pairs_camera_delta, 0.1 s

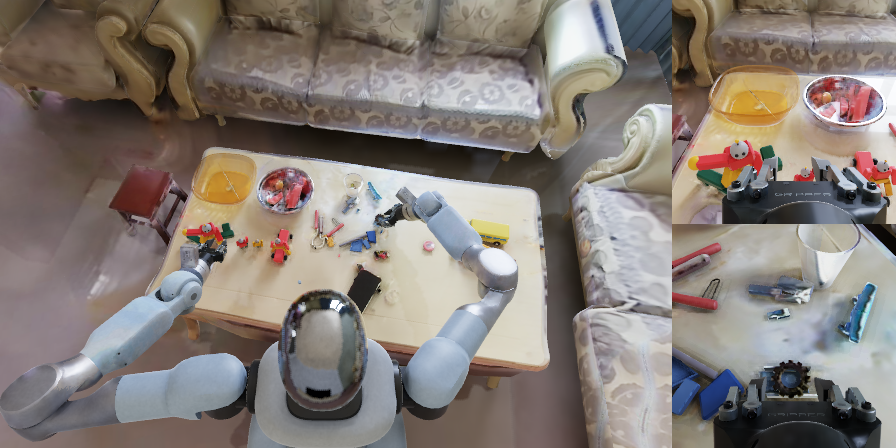R 176 -20 1561, -43 13 89, 60 -70 39, 53. L -372 53 1290, 6 -39 92, 100 9 -3, 38. Camera 1373, 1 -49 -87

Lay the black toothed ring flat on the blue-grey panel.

R: position x=+0 y=+0 z=+0 rotation rx=-0.1 ry=+0.0 rz=+0.0 grip=+1 | L: position x=+0 y=+0 z=+0 rotation rx=-0.1 ry=+0.0 rz=+0.0 grip=+1
